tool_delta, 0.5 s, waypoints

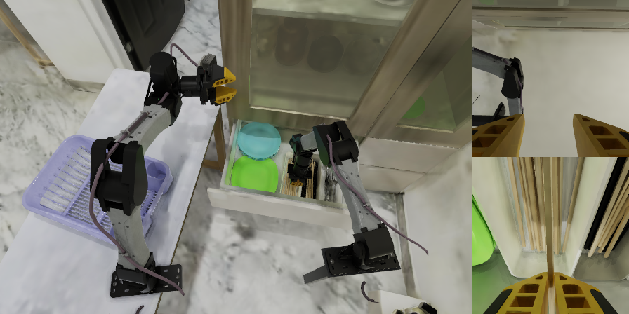R 237 1138 474, -8 95 -30, 99 3 -16, 3. L -26 569 527, 100 0 1, 0 -100 3, 42. Camera 860, -2 88 47, 100 2 0

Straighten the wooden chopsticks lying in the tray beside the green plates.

R522489531496530504497 L500500500500500500501
